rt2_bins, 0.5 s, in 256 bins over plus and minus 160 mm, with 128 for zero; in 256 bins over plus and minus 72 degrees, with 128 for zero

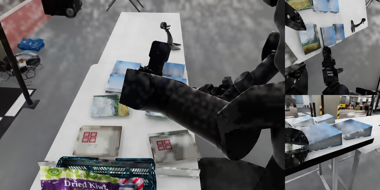R 242 -304 28, 66 -57 -49, -43 26 -87, 8. L 377 -12 280, -34 -73 -60, -91 41 1, 80. Camera 443 616 764, 2 -78 -63, -100 -3 0

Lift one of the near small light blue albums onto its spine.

0 128 133 145 128 128 128 255 128 128 128 128 128 128 48
